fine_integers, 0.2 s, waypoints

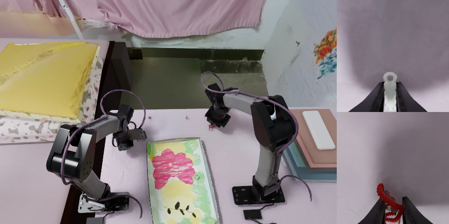R 333 -189 13, 0 0 -100, -62 -78 0, 17. L 247 236 13, 0 0 -100, -96 -30 0, 12. Camera -107 43 912, 50 -1 -86, -4 -100 -2
33272,-18921,1302,29645,-10369,33,1695,24691,23626,1335,-25272,18641,86,1187

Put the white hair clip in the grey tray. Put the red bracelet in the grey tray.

32128,-18149,5877,29583,-10339,-274,1224,23605,22902,7242,-26374,17092,200,754
